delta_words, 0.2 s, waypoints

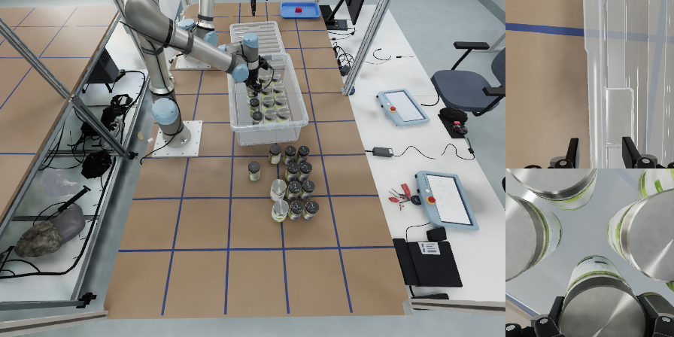R -18 899 1032, 0 100 0, 66 0 -75, 66. L -10 900 1934, 0 100 -1, 10 -1 -99, 44. Camera 997, -1 87 50, 100 2 0

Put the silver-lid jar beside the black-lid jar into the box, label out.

R left 1 down 3 tipaway 0 close 41 L right 0 open 1
